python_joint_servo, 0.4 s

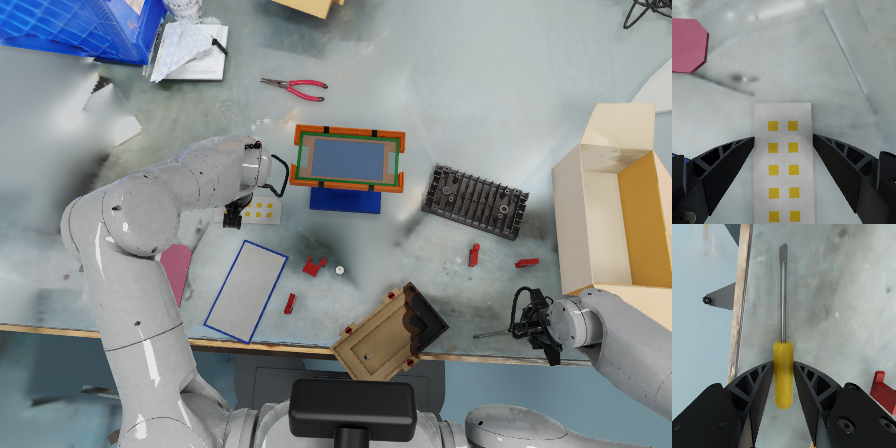R joints -77 21 35 -126 3 10 44, 210 -399 31, 3 1 -100, 98 20 3, 22. L joints -20 -70 68 -79 125 -28 41, 461 282 12, 0 26 -97, 100 0 0, 81. Camera 99 18 1038, 31 2 -95, 5 -100 0
right.servo_j([-1.350, 0.369, 0.614, -2.197, 0.059, 0.176, 0.761])
right.gripper.move(0.022)
left.servo_j([-0.348, -1.222, 1.184, -1.381, 2.183, -0.490, 0.724])
left.gripper.move(0.081)

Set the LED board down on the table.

right.servo_j([-1.371, 0.322, 0.613, -2.166, 0.030, 0.187, 0.761])
right.gripper.move(0.036)
left.gripper.move(0.082)
